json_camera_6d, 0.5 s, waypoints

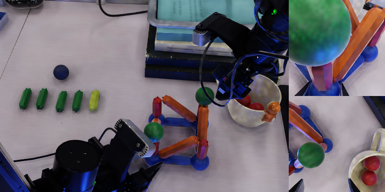R 146 -15 635, -27 52 81, 63 -54 56, 49. L 12 114 671, 72 -22 65, 63 60 -50, 34. Camera 609, 0 -64 -77
{"right": {"position": [0.146, -0.015, 0.635], "rotation": [-0.725, -0.662, 0.187, 0.633, -0.536, 0.559], "gripper": 0.049}, "left": {"position": [0.012, 0.114, 0.671], "rotation": [0.284, -0.771, -0.570, 0.628, 0.599, -0.498], "gripper": 0.034}}

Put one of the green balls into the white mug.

{"right": {"position": [0.075, 0.006, 0.600], "rotation": [-0.896, -0.346, -0.278, 0.069, -0.728, 0.682], "gripper": 0.049}, "left": {"position": [0.010, 0.112, 0.673], "rotation": [0.282, -0.773, -0.568, 0.644, 0.591, -0.485], "gripper": 0.000}}
